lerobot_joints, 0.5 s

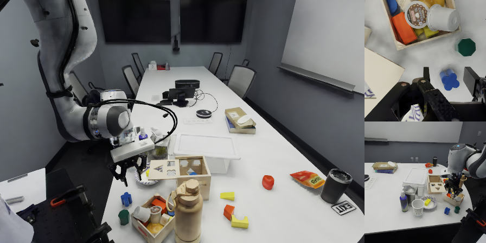R joints 7 18 -7 -154 -43 168 -37, 367 10 154, -3 -19 -98, -98 19 -1, 50. Camera 156 -482 666, 62 64 -46, 72 -69 0
{"j1.pos": 7.0, "j2.pos": 18.4, "j3.pos": -6.6, "j4.pos": -154.0, "j5.pos": -42.9, "j6.pos": 167.6, "j7.pos": -37.1, "grip.pos": 57}

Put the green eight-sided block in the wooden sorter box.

{"j1.pos": 18.1, "j2.pos": 18.0, "j3.pos": -17.7, "j4.pos": -159.7, "j5.pos": -64.9, "j6.pos": 172.2, "j7.pos": -21.0, "grip.pos": 70}
